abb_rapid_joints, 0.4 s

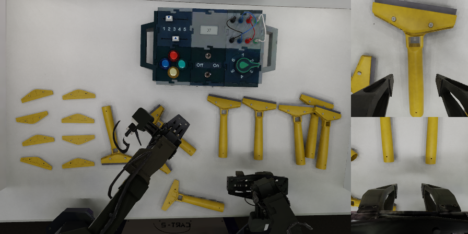R joints 20 -8 57 -1 42 -157, 200 -212 116, 0 1 -100, -2 -100 -1, 44. L joints -40 30 16 0 44 -89, 305 21 53, -1 0 -100, 73 -68 -1, 56. Camera 431 -9 875, -8 1 -100, 0 -100 -1
T_ROB_R: MoveAbsJ [20.4,-8.2,56.6,-1.2,41.8,-156.8], vmax, fine, tool0;
T_ROB_R: g_MoveTo 43.6;
T_ROB_L: MoveAbsJ [-40.4,30.4,15.9,-0.3,44.0,-89.5], vmax, fine, tool0;
T_ROB_L: g_MoveTo 55.8;

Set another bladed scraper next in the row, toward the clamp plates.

T_ROB_R: MoveAbsJ [20.9,-8.5,57.8,-1.3,41.6,-156.7], vmax, fine, tool0;
T_ROB_R: g_MoveTo 44.3;
T_ROB_L: MoveAbsJ [-40.1,29.8,16.2,0.1,43.2,-93.9], vmax, fine, tool0;
T_ROB_L: g_MoveTo 56.1;
